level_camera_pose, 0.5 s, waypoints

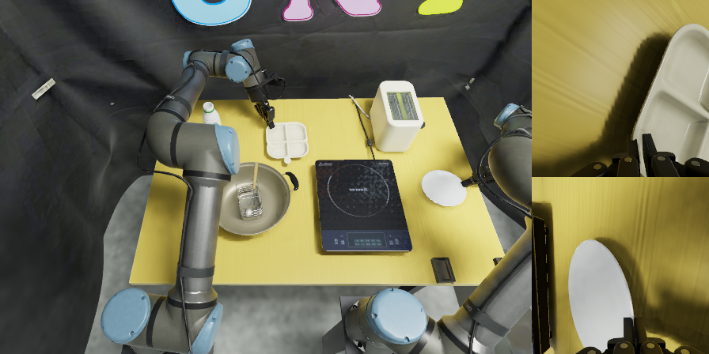R 666 976 565, -75 64 -13, 64 77 10, 3. L -4 967 835, 33 85 -41, 46 -52 -72, 8. Camera 999, -2 85 53, 100 2 0
R667744391425564487564577510003 L499742459533585459546448428008

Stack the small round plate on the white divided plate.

R667744391425564487564577510000 L499743459533585459546448428000
